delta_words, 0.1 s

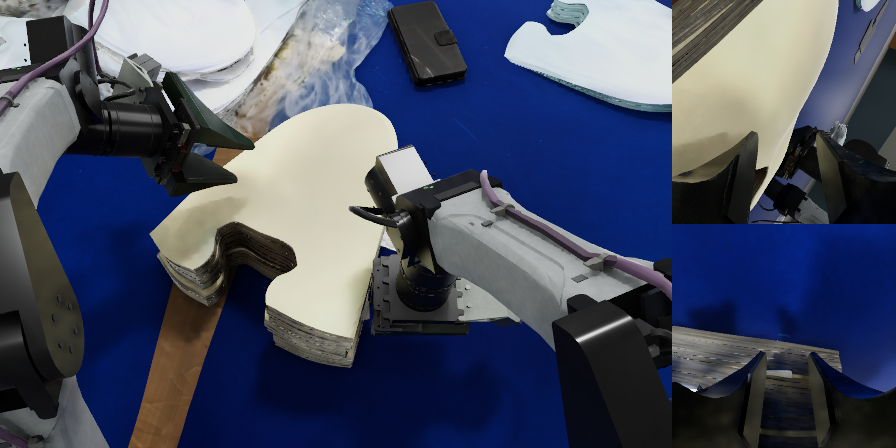R 41 674 267, -3 100 3, -2 3 -100, 34. L -132 566 420, 72 59 37, 50 -81 31, 48. Camera 711, -2 86 50, 100 2 0

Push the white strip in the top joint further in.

R right 5 up 4 tipaway 1 cw 2 tipleft 4 L left 2 down 4 near 2 tipnear 5 cw 1 tipleft 12 close 42
